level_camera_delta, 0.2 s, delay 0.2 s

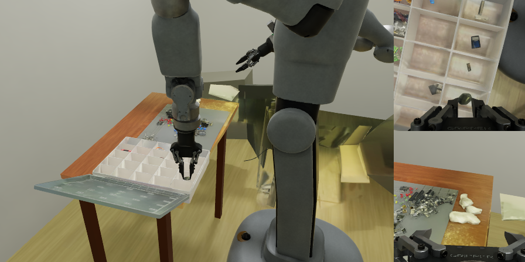R 176 458 1372, -80 59 10, 11 -1 99, 102. L -30 604 770, 0 100 0, 100 0 -8, 19. Camera 648, 0 50 87, 100 0 0

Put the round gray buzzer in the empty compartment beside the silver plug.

L497515500500501500493
